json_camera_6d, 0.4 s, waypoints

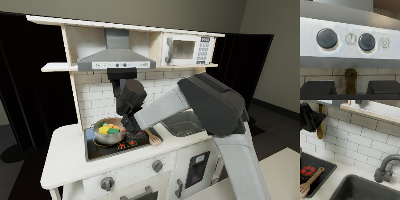R -119 -75 614, -19 -73 66, 98 -8 19, 13. Camera 354, 5 -92 -38
{"arm": {"position": [-0.119, -0.075, 0.614], "rotation": [0.091, -0.679, -0.729, 0.978, -0.076, 0.193], "gripper": 0.013}}

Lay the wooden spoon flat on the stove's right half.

{"arm": {"position": [-0.112, -0.068, 0.583], "rotation": [0.111, -0.665, -0.739, 0.977, -0.064, 0.204], "gripper": 0.000}}
